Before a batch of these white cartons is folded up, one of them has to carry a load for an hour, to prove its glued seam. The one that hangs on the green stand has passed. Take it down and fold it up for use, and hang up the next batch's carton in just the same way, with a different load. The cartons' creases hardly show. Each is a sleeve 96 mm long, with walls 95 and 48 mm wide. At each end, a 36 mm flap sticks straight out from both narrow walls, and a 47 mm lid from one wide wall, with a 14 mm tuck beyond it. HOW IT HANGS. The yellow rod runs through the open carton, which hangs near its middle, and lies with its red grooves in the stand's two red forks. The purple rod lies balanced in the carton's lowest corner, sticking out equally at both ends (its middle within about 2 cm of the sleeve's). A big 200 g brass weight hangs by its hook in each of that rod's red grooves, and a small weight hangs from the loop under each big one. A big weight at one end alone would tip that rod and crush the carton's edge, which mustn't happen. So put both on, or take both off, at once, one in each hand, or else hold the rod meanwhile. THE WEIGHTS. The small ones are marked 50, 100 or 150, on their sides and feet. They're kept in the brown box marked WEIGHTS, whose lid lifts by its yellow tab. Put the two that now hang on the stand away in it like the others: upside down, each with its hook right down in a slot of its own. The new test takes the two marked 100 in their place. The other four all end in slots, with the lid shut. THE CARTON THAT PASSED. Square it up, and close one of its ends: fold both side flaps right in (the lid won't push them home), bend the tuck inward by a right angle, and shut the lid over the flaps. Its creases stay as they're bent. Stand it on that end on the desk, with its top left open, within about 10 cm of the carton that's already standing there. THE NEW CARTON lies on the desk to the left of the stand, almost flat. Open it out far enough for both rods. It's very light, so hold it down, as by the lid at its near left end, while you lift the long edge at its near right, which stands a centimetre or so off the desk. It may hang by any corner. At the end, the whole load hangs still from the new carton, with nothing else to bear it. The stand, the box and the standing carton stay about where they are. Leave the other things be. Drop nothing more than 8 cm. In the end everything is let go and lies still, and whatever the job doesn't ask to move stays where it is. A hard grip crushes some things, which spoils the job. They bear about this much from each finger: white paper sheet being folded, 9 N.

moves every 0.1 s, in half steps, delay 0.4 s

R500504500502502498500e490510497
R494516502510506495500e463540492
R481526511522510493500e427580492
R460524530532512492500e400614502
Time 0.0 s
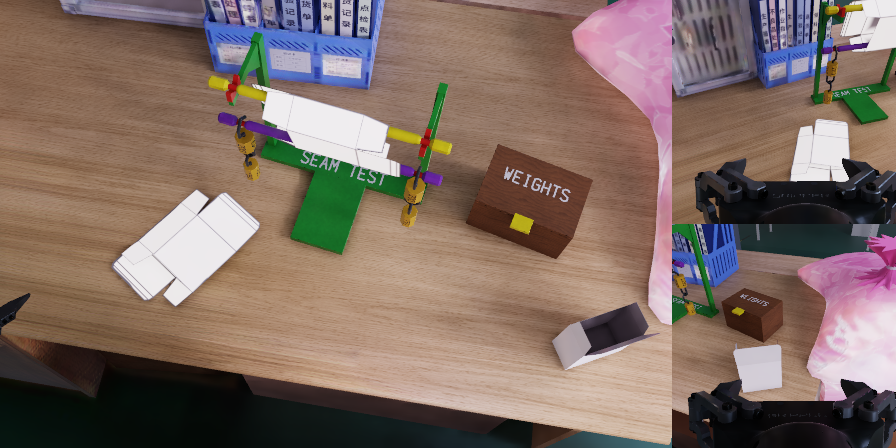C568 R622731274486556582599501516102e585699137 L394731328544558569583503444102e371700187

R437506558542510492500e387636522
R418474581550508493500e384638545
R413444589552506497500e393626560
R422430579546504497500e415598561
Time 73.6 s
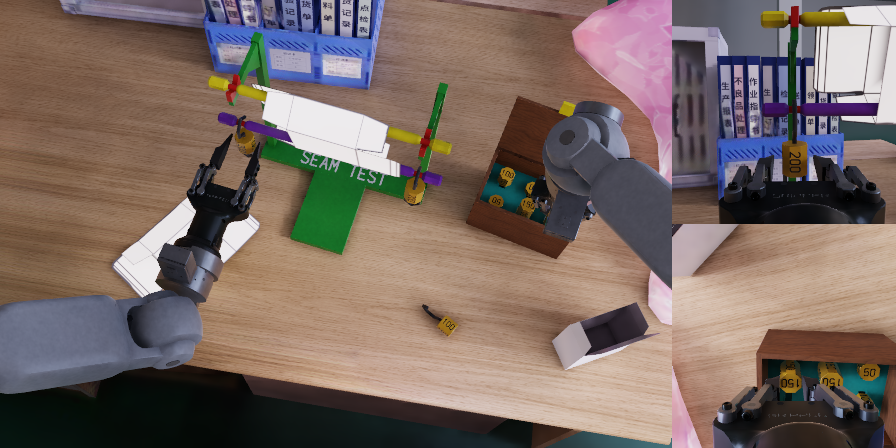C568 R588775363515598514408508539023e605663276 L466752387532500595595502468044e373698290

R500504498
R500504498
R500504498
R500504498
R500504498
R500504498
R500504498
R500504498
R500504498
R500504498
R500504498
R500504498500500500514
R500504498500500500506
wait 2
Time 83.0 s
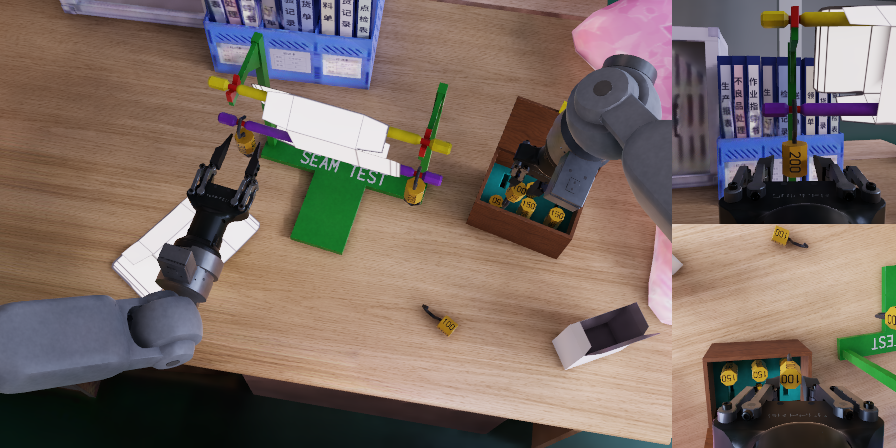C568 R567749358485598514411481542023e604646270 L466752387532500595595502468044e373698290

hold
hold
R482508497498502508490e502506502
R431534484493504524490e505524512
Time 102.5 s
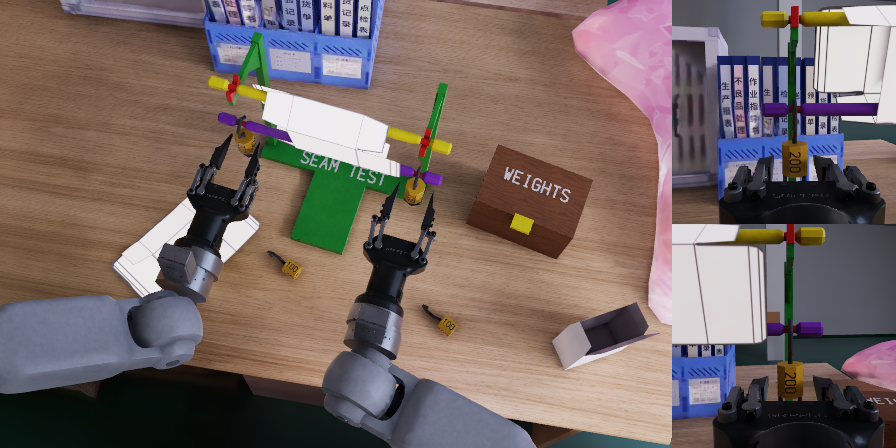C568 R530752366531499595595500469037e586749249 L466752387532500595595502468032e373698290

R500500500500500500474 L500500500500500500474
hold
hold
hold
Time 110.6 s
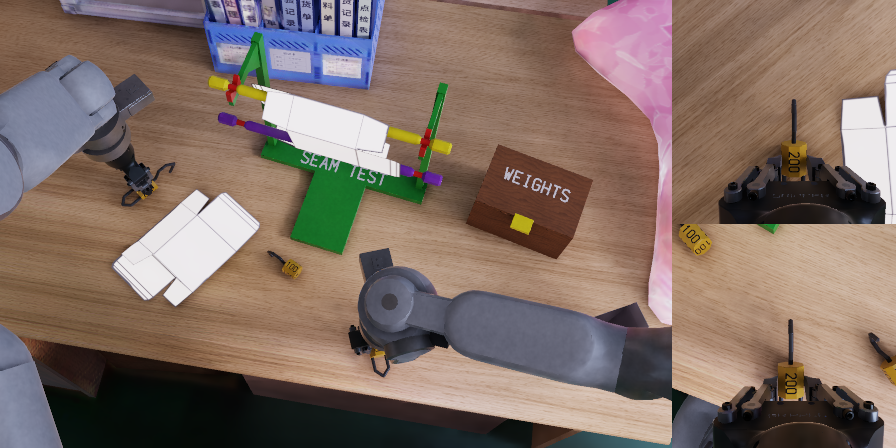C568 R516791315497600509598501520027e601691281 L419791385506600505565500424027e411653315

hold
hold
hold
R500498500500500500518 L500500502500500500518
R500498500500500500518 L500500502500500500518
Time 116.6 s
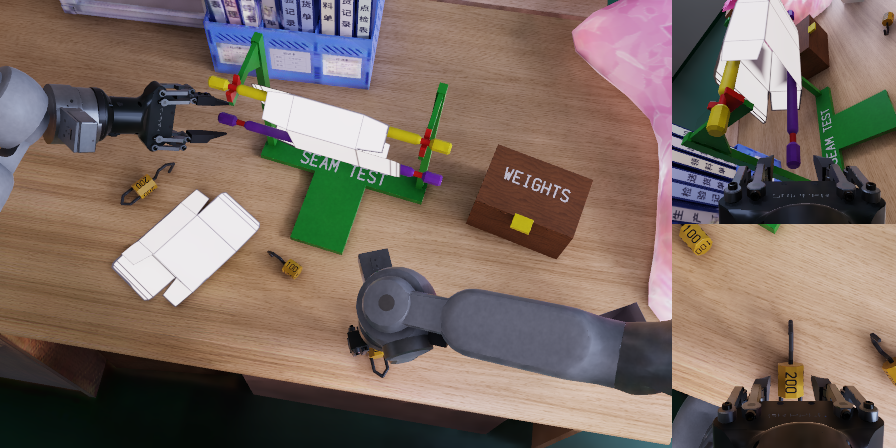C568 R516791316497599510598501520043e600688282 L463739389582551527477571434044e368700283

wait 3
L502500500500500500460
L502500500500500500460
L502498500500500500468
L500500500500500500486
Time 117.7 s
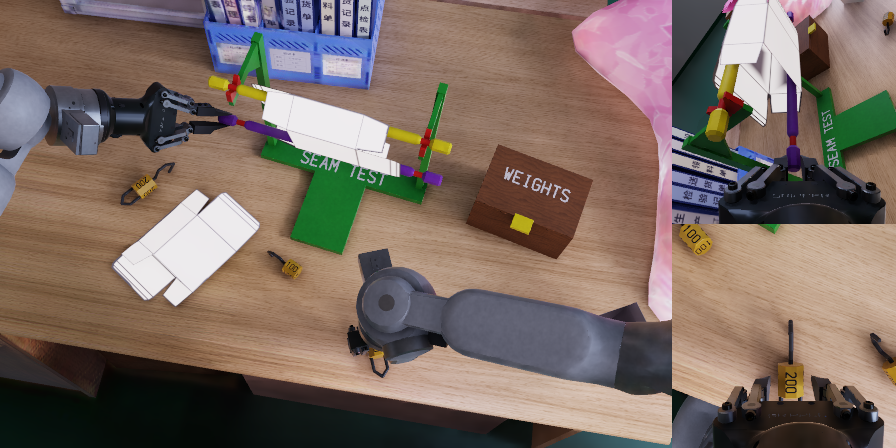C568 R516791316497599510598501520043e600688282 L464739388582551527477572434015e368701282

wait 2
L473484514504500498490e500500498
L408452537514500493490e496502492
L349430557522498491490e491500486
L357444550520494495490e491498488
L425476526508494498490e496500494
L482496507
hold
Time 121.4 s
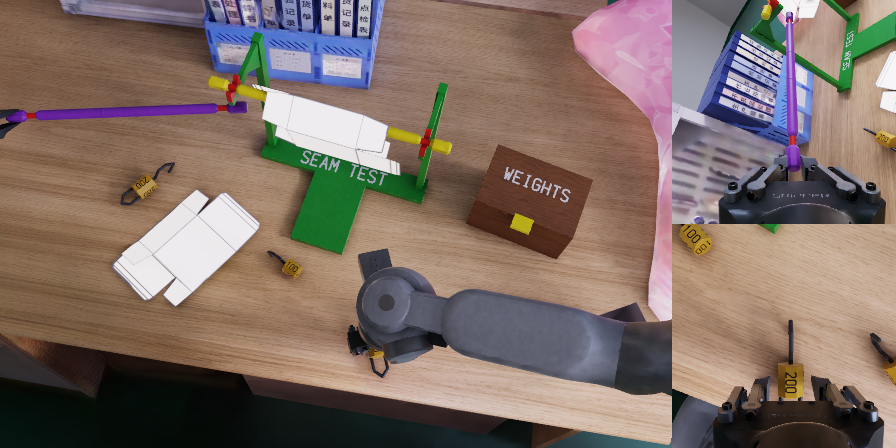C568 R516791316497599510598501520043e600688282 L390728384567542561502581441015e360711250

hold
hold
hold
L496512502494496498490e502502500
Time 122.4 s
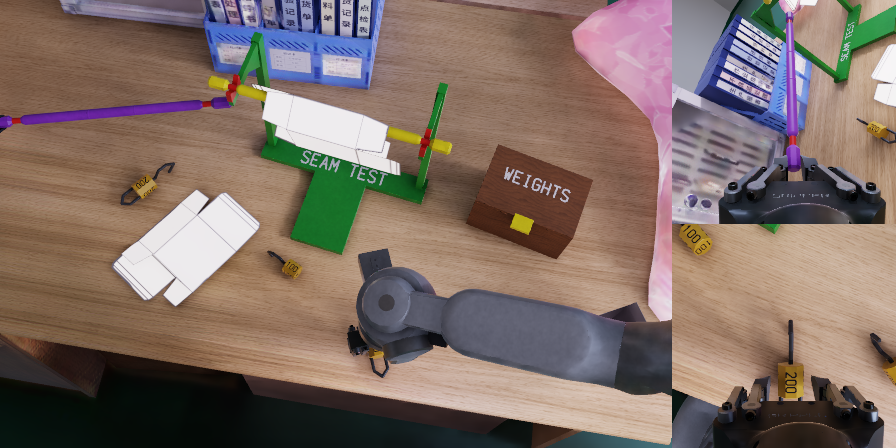C568 R516791316497599510598501520043e600688282 L384735384563547561510573433015e360712250

L467642476443466479490e514510535
L472626470447468481490e514508535
L476600469453472485490e512504531
L482572473465480490490e509502526
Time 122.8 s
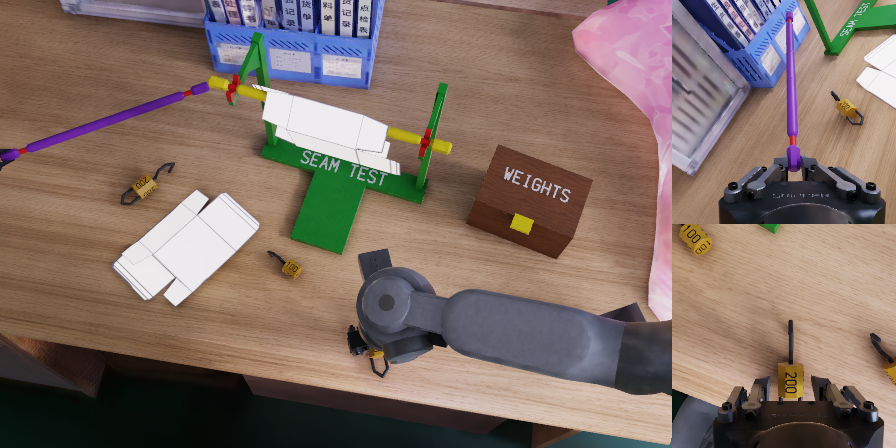C568 R516791316497599510598501520043e600688282 L376765384558561554539538416015e363715256

L489540485480488495490e505500514
L496516494492494498490e502500506
hold
hold
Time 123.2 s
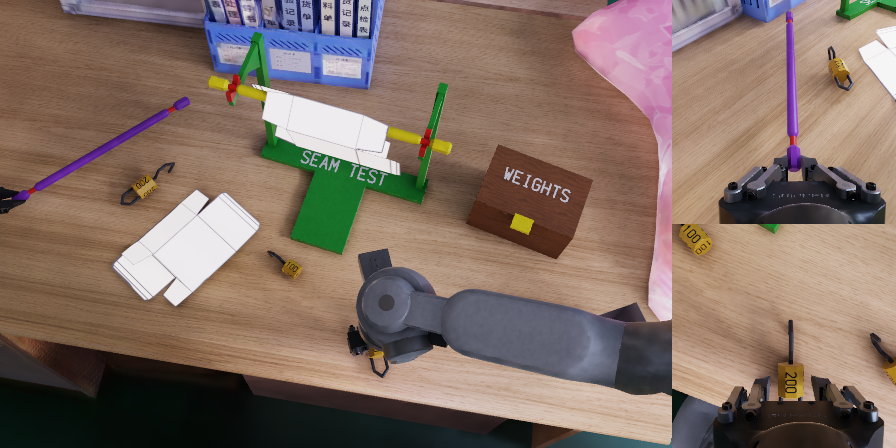C568 R516791316497599510598501520043e600688282 L371787377556571543557505418015e365716262

hold
hold
L500506500e502504502
L500520500e508510506
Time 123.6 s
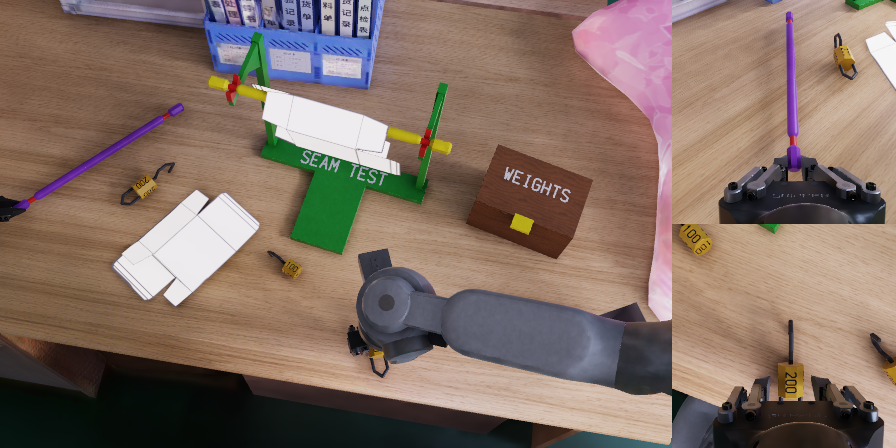C568 R516791316497599510598501520043e600688282 L371789377555572542559502420015e365716264

L500526500e508512508
L498516498e504506506
L496504500
L496500500
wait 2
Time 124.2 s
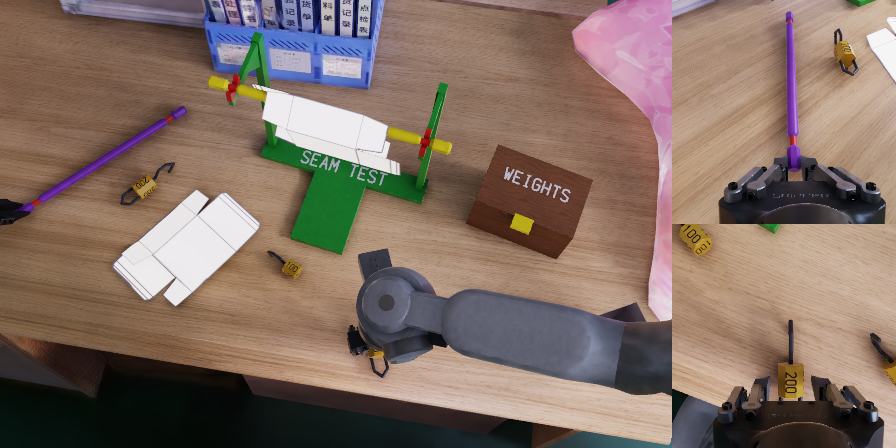C568 R516791316497599510598501520043e600688282 L371793376555572542559501420015e366718264

hold
L498500500500500500514
L498500500500500500507
L498500500500500500505
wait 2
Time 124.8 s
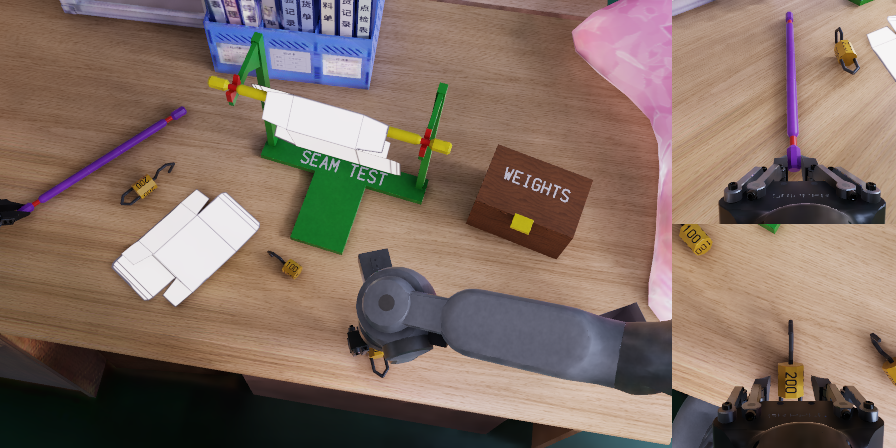C568 R516791316497599510598501520043e600688282 L371793377555572542559501420016e366718264

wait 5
R498494506502500502500e506500496
R495476526511500511500e523496483
R495450554521498521500e546490463
R502418576530498528500e565484442
R507382588538494532500e578480423
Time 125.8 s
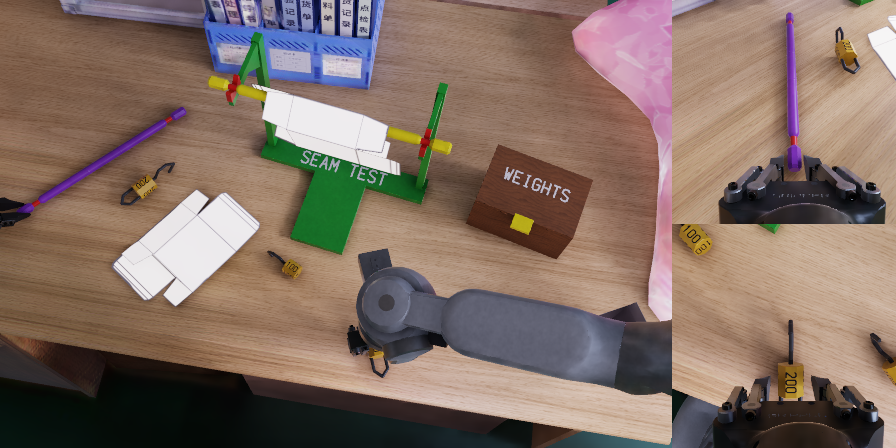C568 R516791316497599510598501520043e602688281 L371793377555572542559501420022e366718264

R521354589546492531500e583480405
R532330578552488529500e584478389
R547316557553486523500e577480377
R556312535553484515500e567482370
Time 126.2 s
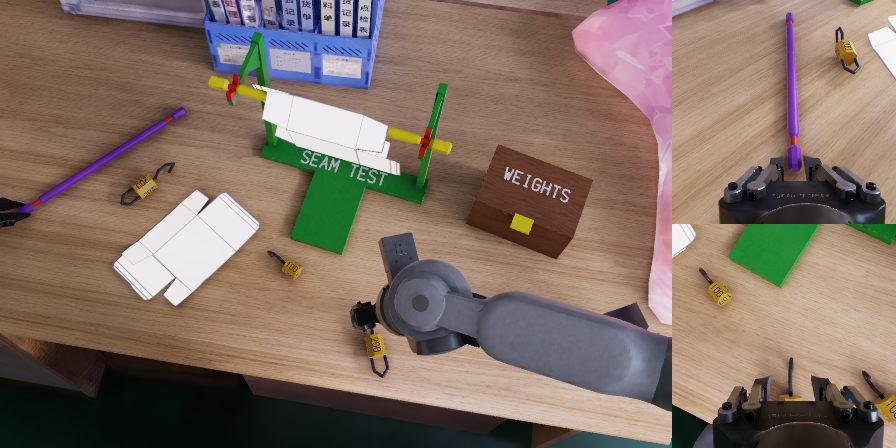C568 R515775331478593530596515525043e612686270 L371793377555572542559501420022e366718264

R561322511552484507500e555484369
R563342488548484499500e543488371
R559370473540486492500e530492384
R550398471533490490500e519494403
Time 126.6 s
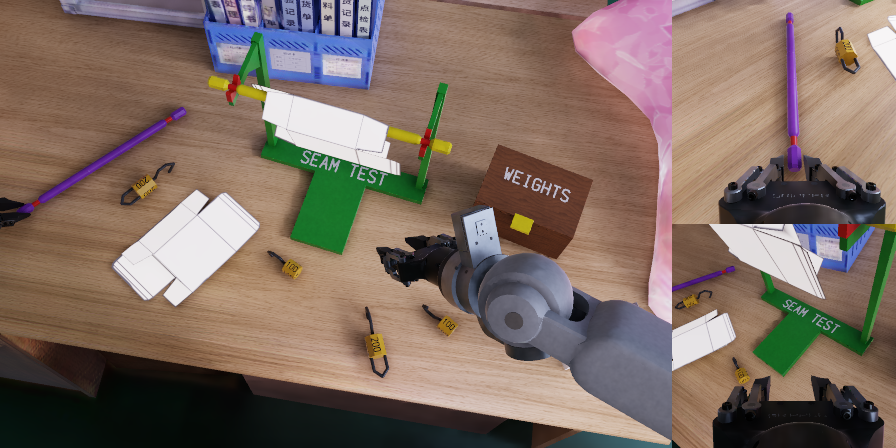C568 R523739344458570558589518543043e626682248 L371793377555572542559501420022e366718264

R534428472524492491500e510496425
R523460481514496493500e504498456
R510482493506500498500e501500482
R502496498
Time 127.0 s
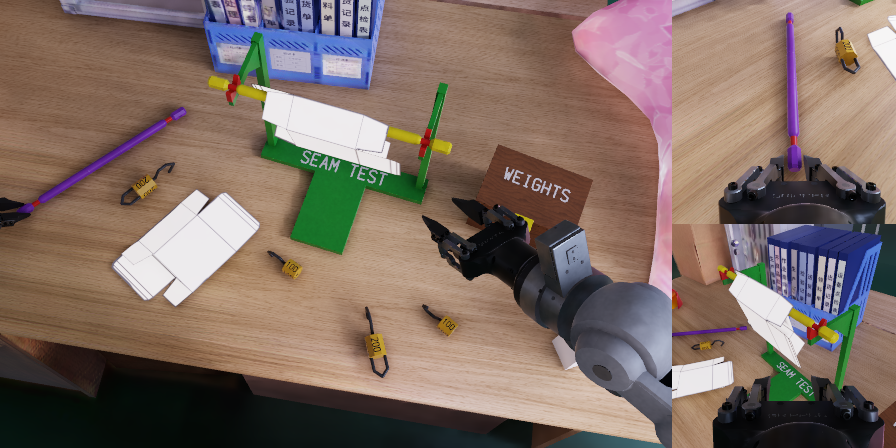C568 R534712340453552572584499555043e633680226 L371793377555572542559501420022e366718264

hold
hold
hold
hold
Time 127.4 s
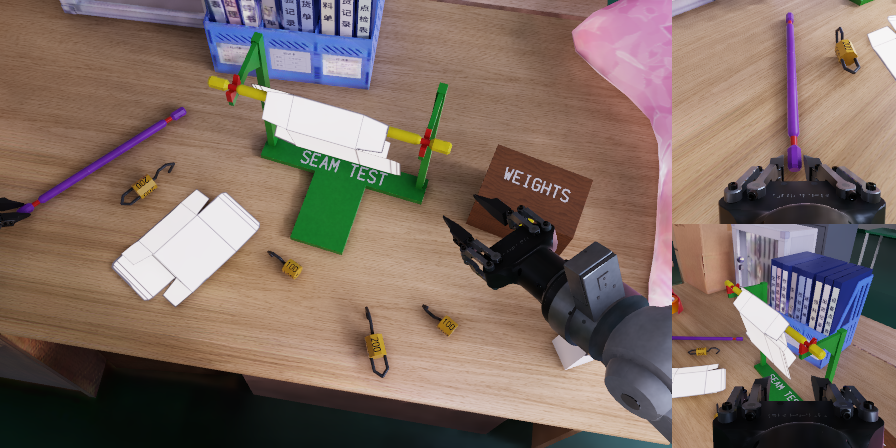C568 R537707338454549574583494556043e634680219 L371793377555572542559501420022e366718264

R500498504502498498500e500498504
R497498512506496494500e499496512
R493500526509492489500e497492526
R488500539513488483500e496486538
R489504547515484477500e493480548
R483508551518482471500e491476555
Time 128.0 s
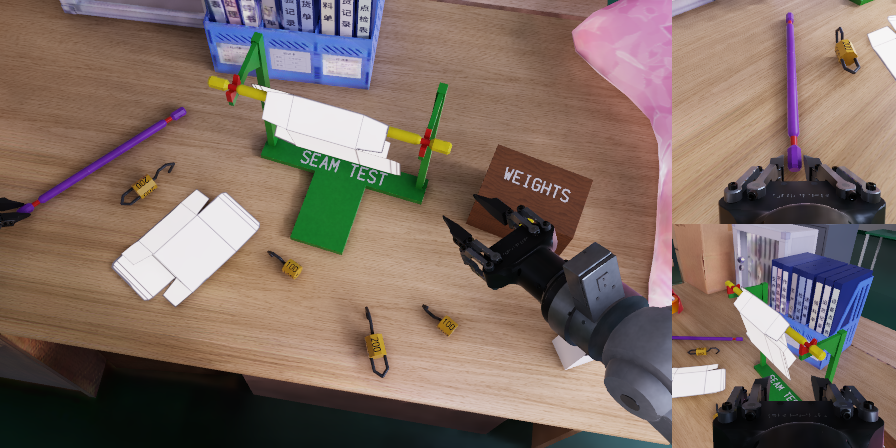C568 R537706339454549574582491557043e634679221 L371793377555572542559501420022e366718264

R485514555518480467500e487472557
R485520551516478463500e485466559
R493524552518478459500e481462555
R497528546516478457500e481460553
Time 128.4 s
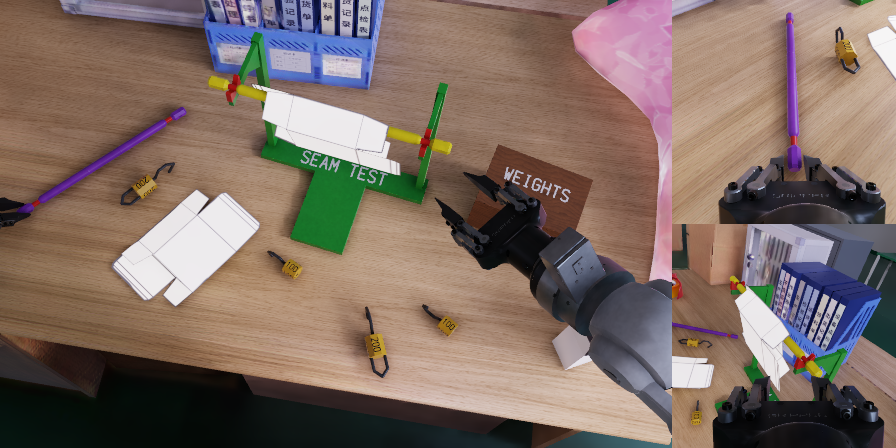C568 R534707347454547575572471563043e633676229 L371793377555572542559501420022e366718264

R504532542512480457500e479462547
R510528539510482459500e478464541
R512526533508486465500e480468533
R514518527507490474500e485474525
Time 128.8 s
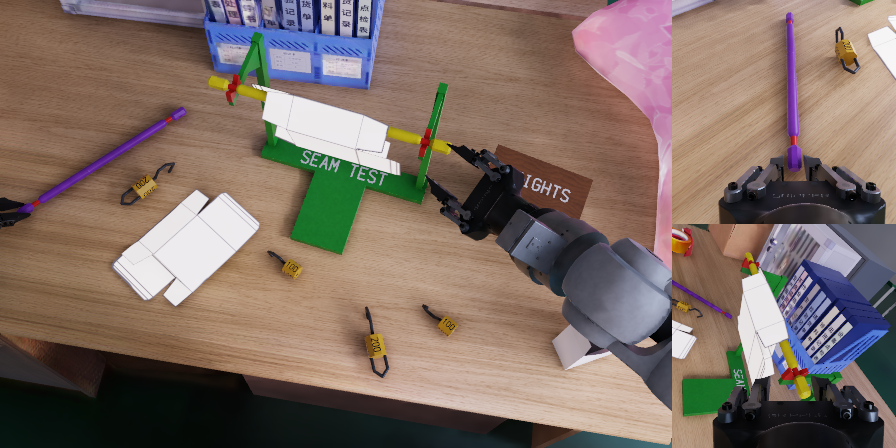C568 R532712357456551573548444568043e630669239 L371793377555572542559501420022e366718264

R509512516503494484500e491484515
R506504508502500494500e496492506
hold
hold
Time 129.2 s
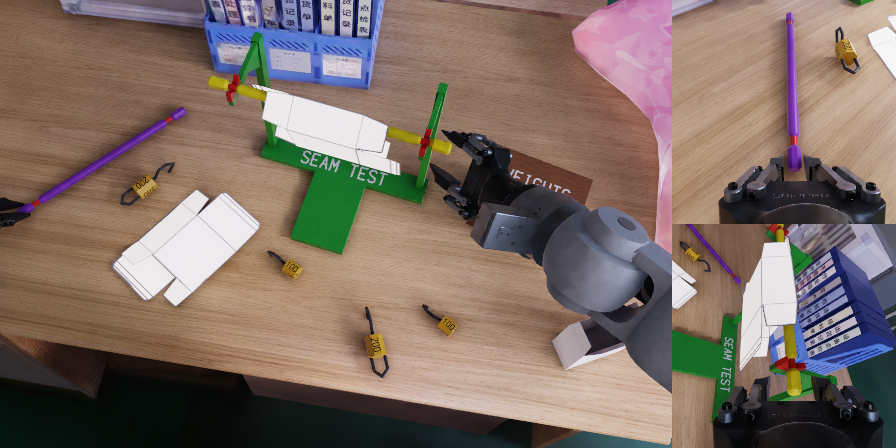C568 R534717363461557572524431568043e626664246 L371793377555572542559501420022e366718264

hold
hold
R496498500500500498460
R494496498500500500460
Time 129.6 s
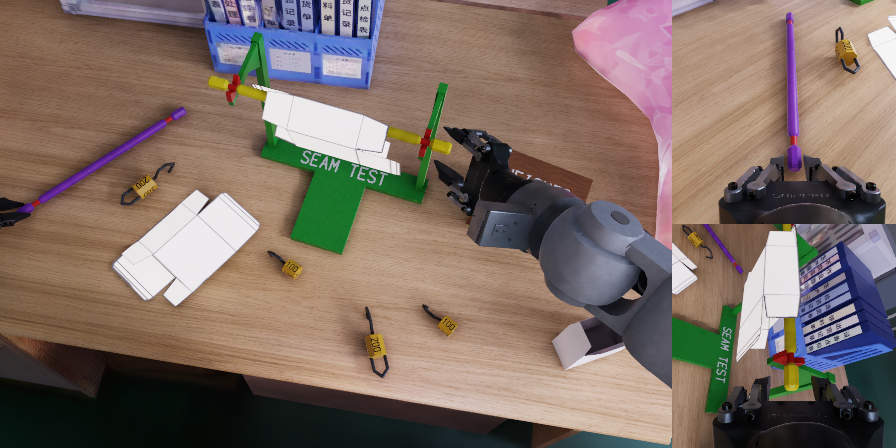C568 R535718364463558573523430567043e626662247 L371793377555572542559501420022e366718264

R496496498500498500468
R498498498500498500486e498490500
R500498500500500500486
R500500502500500500486
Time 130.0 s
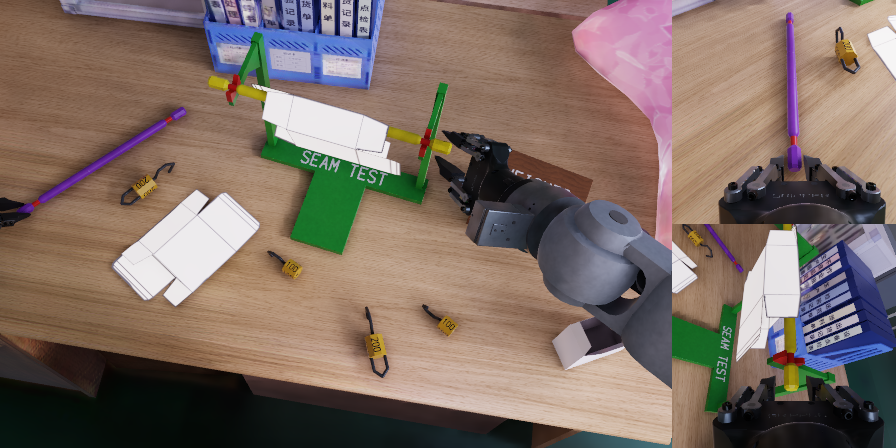C568 R534717364463558573522429567015e625662247 L371793377555572542559501420022e366718264

hold
hold
hold
hold
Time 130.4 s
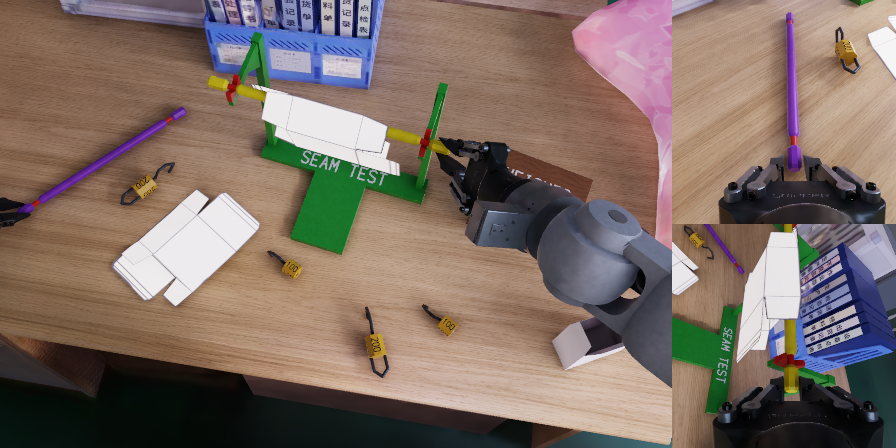C568 R534717364463558573522430568015e625660247 L371793377555572542559501420022e366718264

R500488498
R500476494
R498468494
R498470496e495470490
R497478486500498500490e497470486
R493482478
R493488476500496500490
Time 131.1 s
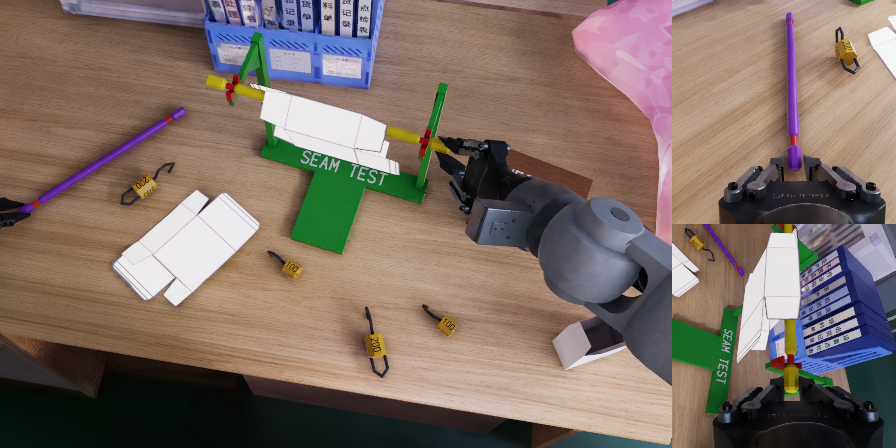C568 R533714363462558572522430568015e625659247 L371793377555572542559501420022e366718264

R495494476500496500490
R495496474502496500490e503482478
R490498470502494500490e501478478
R492498470
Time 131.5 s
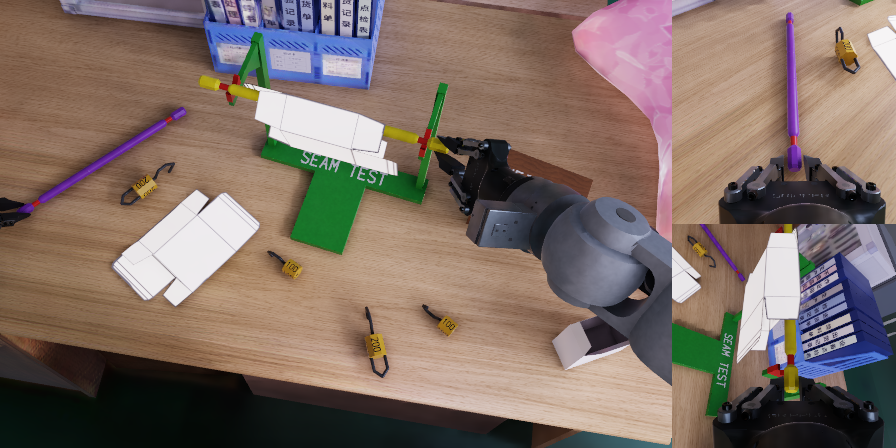C568 R532711360461558571520430569015e625655244 L371793377555572542559501420022e366718264

R497498480500498502490
R495498480500496502490
R497498478500494500490e503488482
R495498474500494500490e501484480
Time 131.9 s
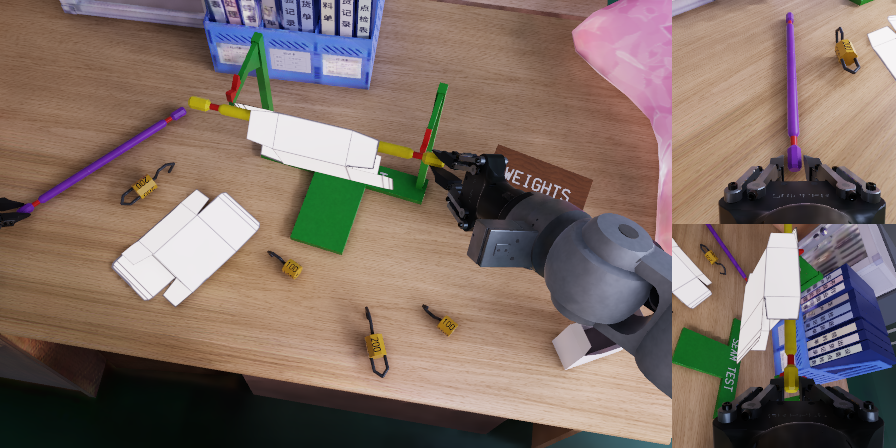C568 R530710355459558570518429569015e625653241 L371793377555572542559501420022e366718264

R497498476500496500490
R499500484
R506500492500492500490
R514500495500486500490
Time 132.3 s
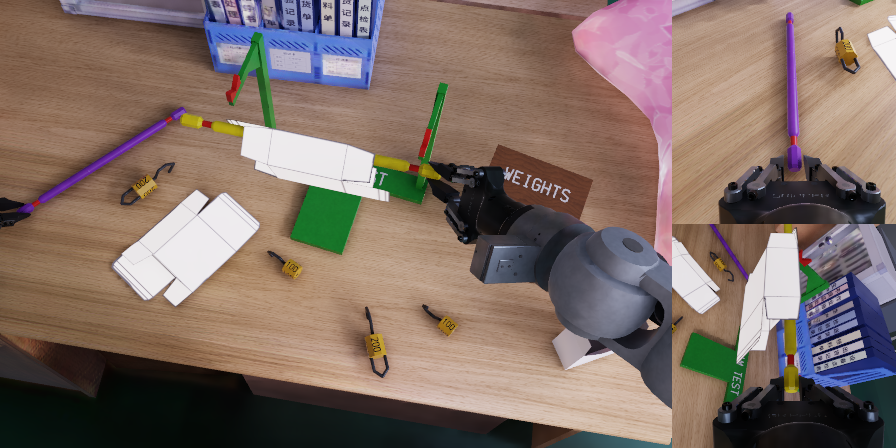C568 R529710351456558569516430569015e626652238 L371793377555572542559501420022e366718264

R524498503500488500490
R522498505500490500490
R518498505502492500490
R518498507502494502490
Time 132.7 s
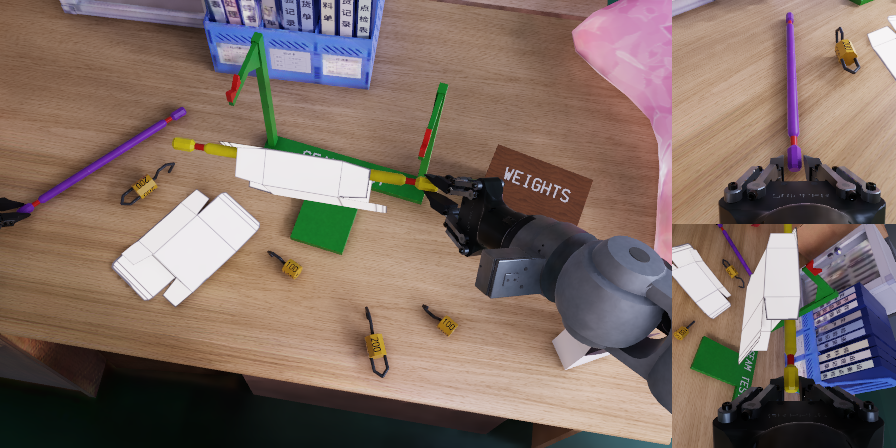C568 R529711348451558565510430571015e627652236 L371793377555572542559501420022e366718264

R516500505500496502490
R516500507498496500490
R512500505500494500490
R514500507500496500490
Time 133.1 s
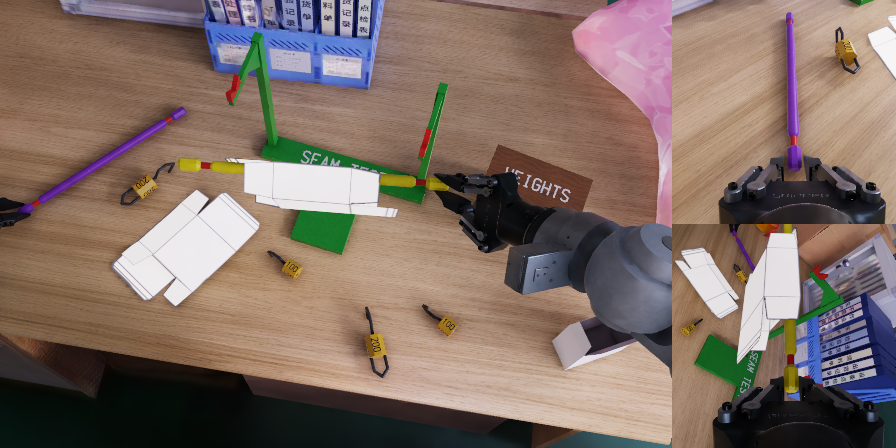C568 R531711348446558562505429571015e628653233 L371793377555572542559501420022e366718264

R514504503500496500490
R514502505500494500490
R514502505
R514500507500496500490
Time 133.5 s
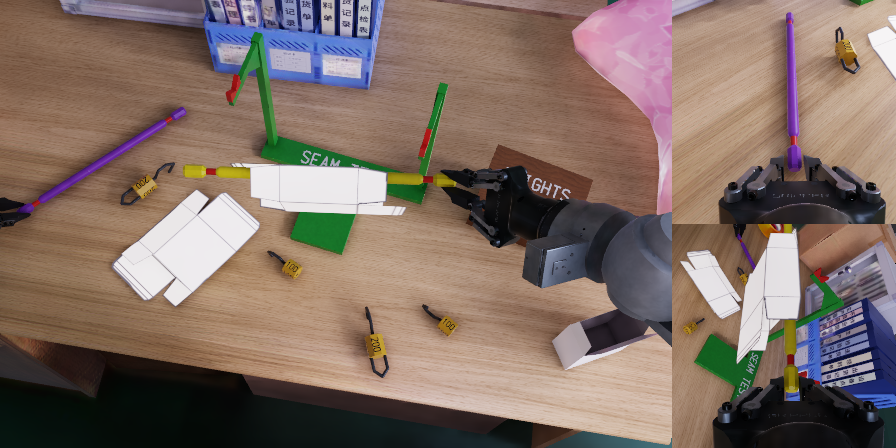C568 R533711349444558559502430571015e628653233 L371793377555572542559501420022e366718264

R512502505500494500490
R512502505500496502490
R508502504
R506502502
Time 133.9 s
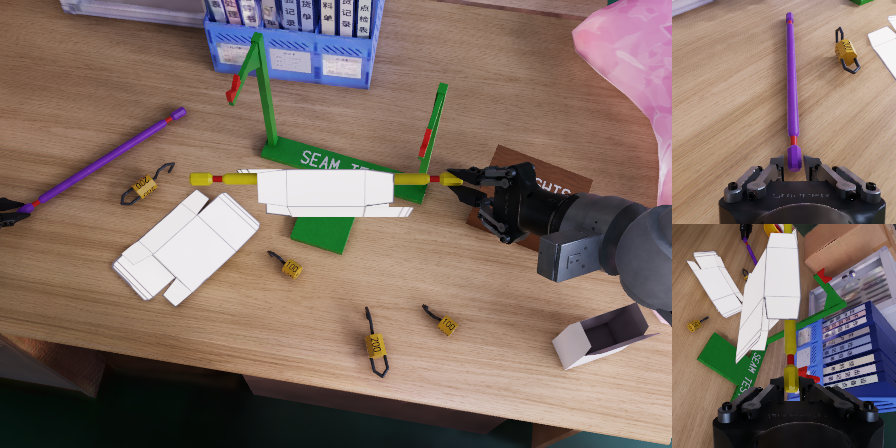C568 R535711349441558556498429571015e628654233 L371793377555572542559501420022e366718264

R504502502
hold
hold
hold
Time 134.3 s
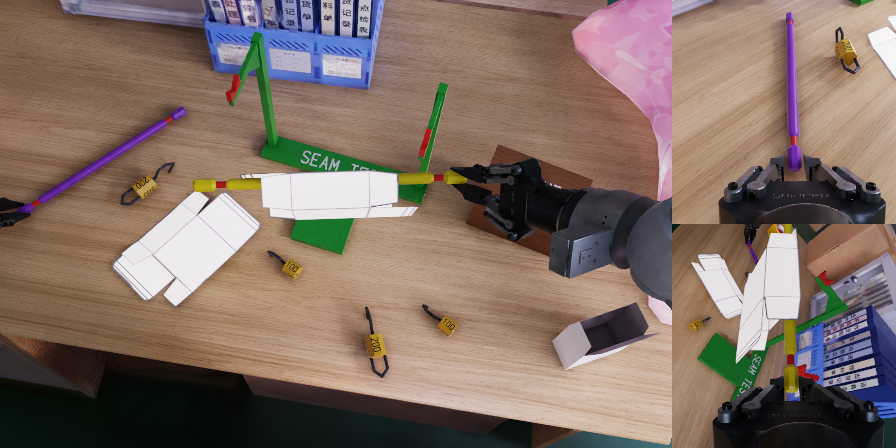C568 R536711350440557555497429571015e628654233 L371793377555572542559501420022e366718264

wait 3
L514480505506506500500e494492498
L553428513518524499500e482468493
L607374510532544496500e469438488
L654350489536558492500e463420484
L678366454529560488500e467416488
L665398437521552487500e475426489
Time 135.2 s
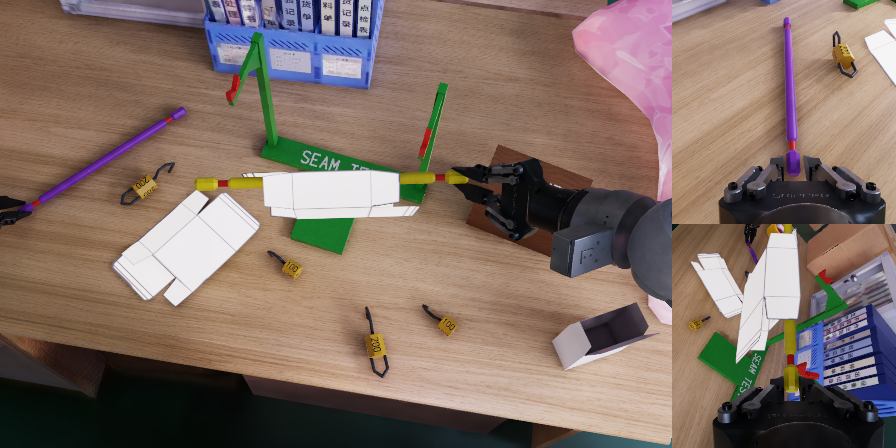C568 R537711350440557555498429571015e628654233 L375787378559569542554506416022e364714263

L611442446512536491500e488452495
L550482471502516496500e496480500
L513498489
hold
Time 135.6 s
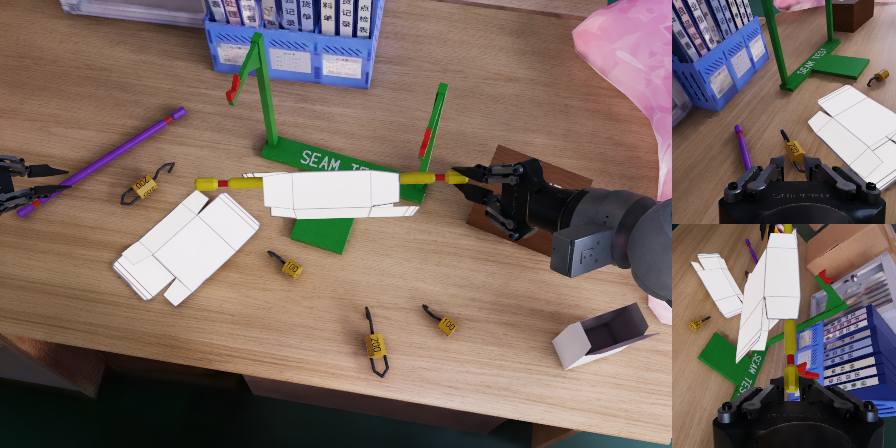C568 R537711350440557555498429571015e628654233 L407757373578554530520524405022e359701261

hold
hold
hold
hold
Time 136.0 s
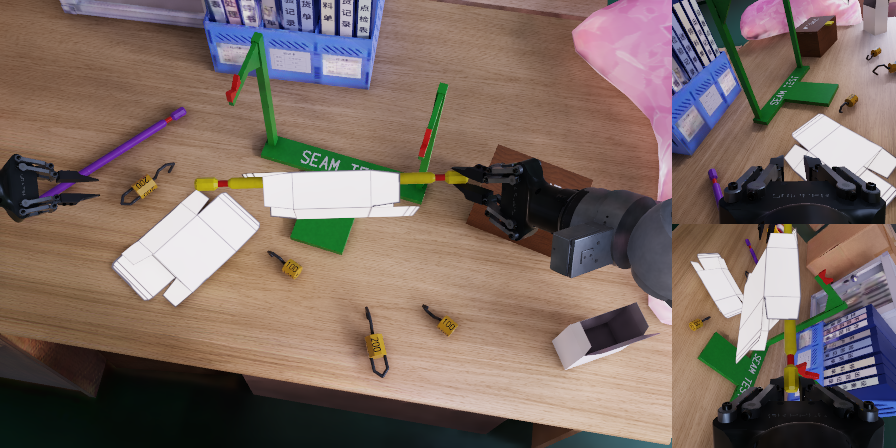C568 R537711350440557555498429571015e628654233 L413755369581553525514524404022e358696261

L536494492501506490500e504514500
L620476465504518462500e512550503
L710444428508532429500e526590505
L745404400511540411500e542614508
L722368393513538409500e553614513
L665364405514532421500e553594513
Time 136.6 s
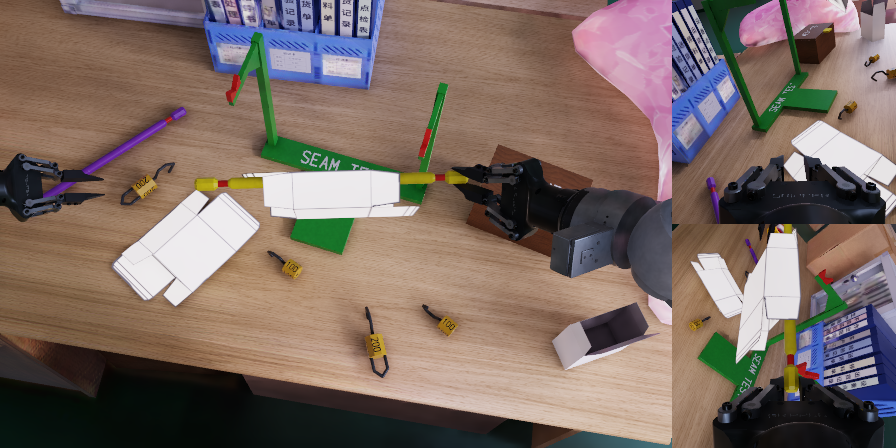C568 R537711350440557555498429571015e628654233 L424752367588542522512525404022e360702261

L594404435509520447500e539558510
L537460474503508480500e516522505
L508492494
hold
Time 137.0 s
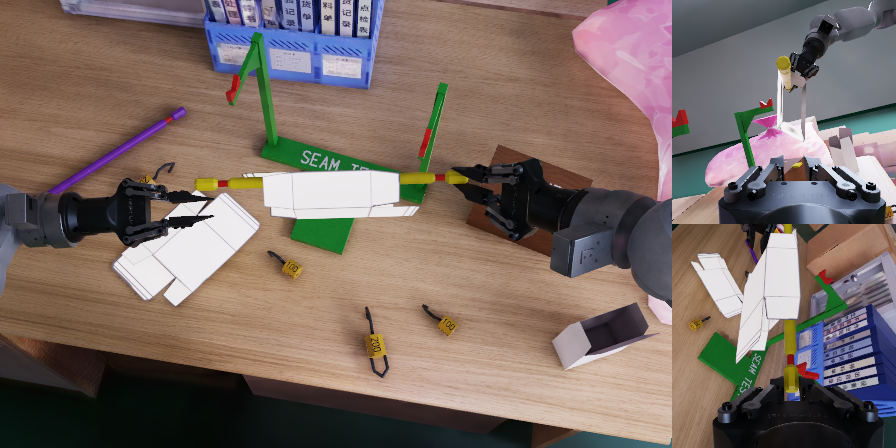C568 R537711350440557555498429571015e628654233 L468728347598479498504528404022e367719263

hold
hold
L542502504e517518509
L624500505e548548527
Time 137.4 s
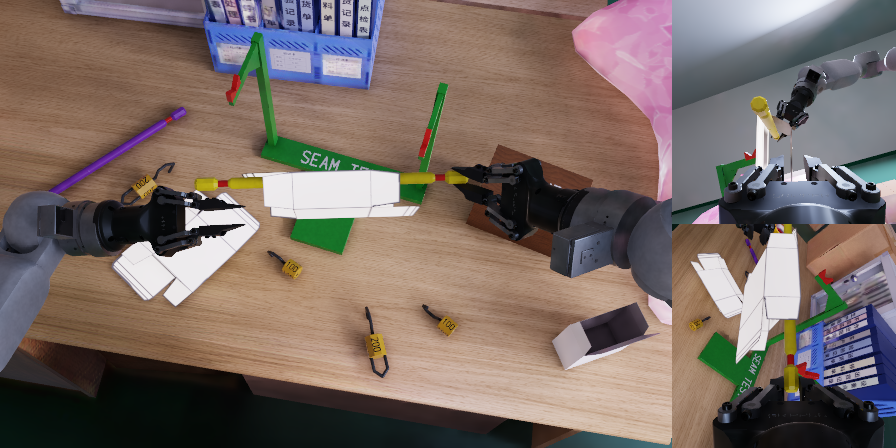C568 R537711350440557555498429571015e628654233 L472723344595470494503529404022e372727265

L650492498e556554533
L584486489e531528520
L518492497
hold
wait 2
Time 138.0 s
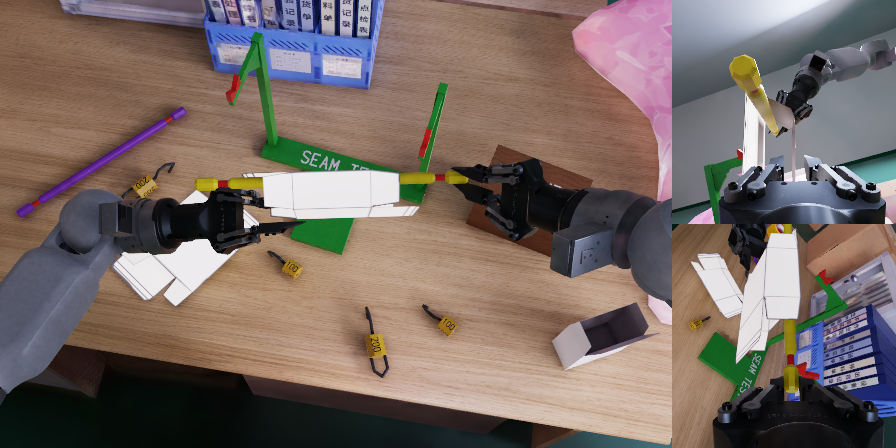C568 R537711350440557555498429571015e628654233 L494722344595470494503529404022e378732268

L498500500500500500495
L498500500500500500495
L500502500500500500494
L500502500500500500494
L500502500500500500494
L500500500500500500495
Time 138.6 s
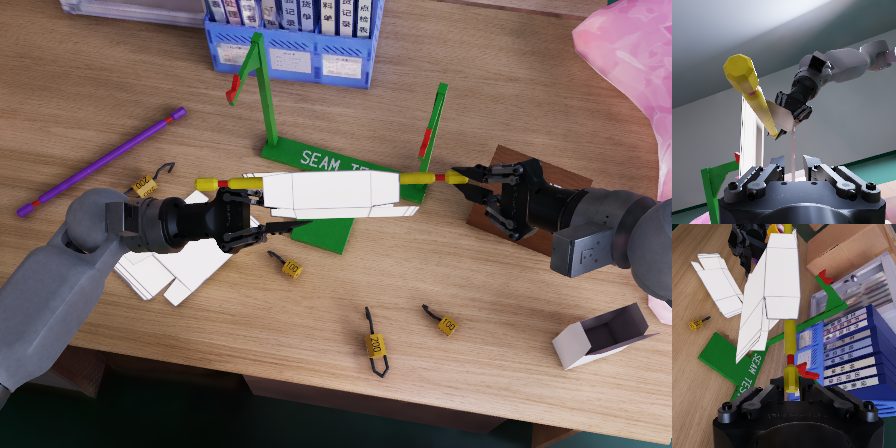C568 R537711350440557555498429571015e628654233 L494722344595471494503529404018e378733268

L500500500500500500495
L500500500500500500495
L500500500500500500495
hold
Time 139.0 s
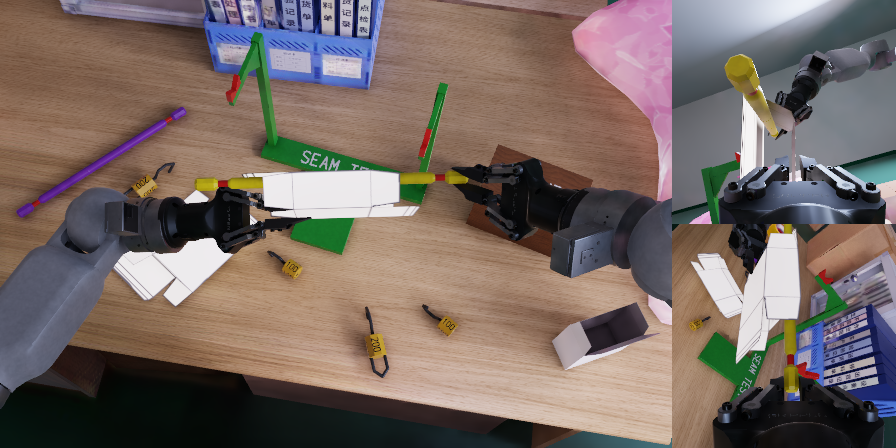C568 R537711350440557555498429571015e628654233 L494722344595471494503529404011e378733268

hold
hold
hold
hold
